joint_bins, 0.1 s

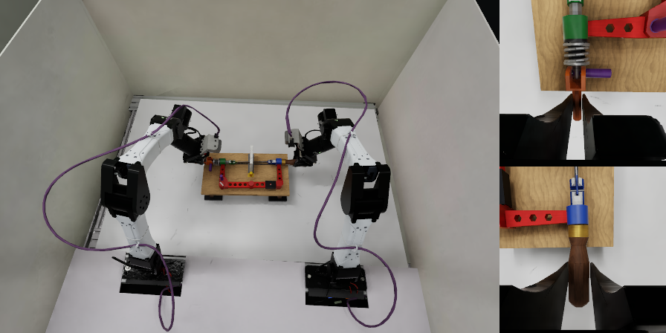R joints 6 119 96 -63 -45 -83, 394 -170 99, -2 71 -71, 100 2 -1, 26. L joints -10 110 89 -59 32 76, 379 178 98, 4 -55 -83, -100 -3 -2, 10. Camera -108 -23 984, 47 2 -88, 5 -100 0

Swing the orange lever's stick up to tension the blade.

128 128 128 128 128 128 41 128 128 128 128 128 128 68
